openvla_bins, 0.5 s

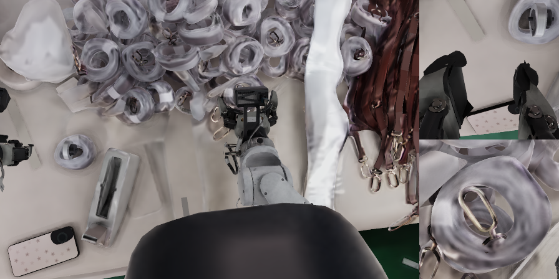R 84 -105 978, -11 -82 57, 99 -8 9, 120. L -396 21 855, 0 -5 100, 100 5 0, 38. Camera 1007, 0 -19 -98

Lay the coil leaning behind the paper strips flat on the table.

128 125 131 128 127 128 145 128 128 128 128 128 128 82
